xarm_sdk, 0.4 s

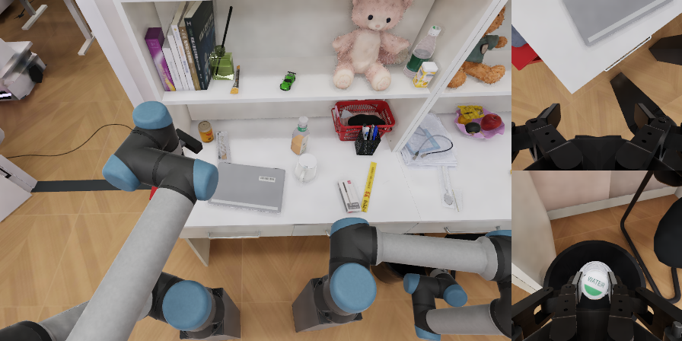R 161 -762 -290, 65 -27 -71, -38 -93 0, 29. L 321 237 301, -3 3 -100, -66 -75 0, 85. Camera -105 31 993, 55 -3 -84, -9 -100 -2
right.set_servo_cartesian([161.4, -762.0, -289.6, 179.9, -44.8, -22.1])
right.set_gripper_position(291)
left.set_servo_cartesian([321.0, 236.7, 300.6, -179.9, 2.1, -41.6])
left.set_gripper_position(850)

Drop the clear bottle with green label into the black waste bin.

right.set_servo_cartesian([170.3, -764.4, -299.0, 179.8, -44.8, -21.9])
right.set_gripper_position(2)
